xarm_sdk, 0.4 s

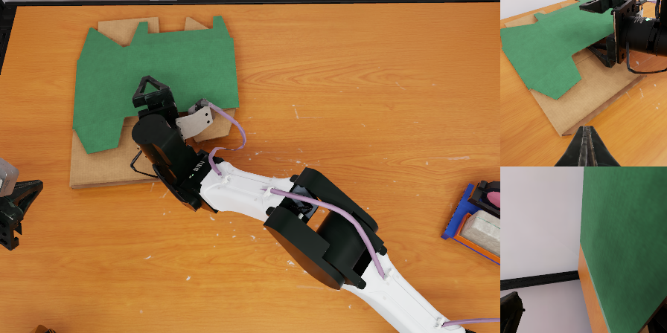R 468 190 68, 91 34 -26, -25 -7 -97, 87. L 259 339 155, 72 -48 -50, -55 -84 1, 0. Camera -7 -6 850, 40 2 -92, 0 -100 -2
right.set_servo_cartesian([467.7, 190.1, 68.5, -105.0, 1.2, -70.0])
right.set_gripper_position(794)
left.set_servo_cartesian([259.0, 338.9, 154.5, 179.3, -60.0, -32.5])
left.set_gripper_position(0)

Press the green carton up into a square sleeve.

right.set_servo_cartesian([479.4, 193.1, 63.9, -106.2, 0.4, -69.8])
right.set_gripper_position(802)
left.set_servo_cartesian([259.0, 338.9, 154.5, 179.1, -59.9, -32.3])
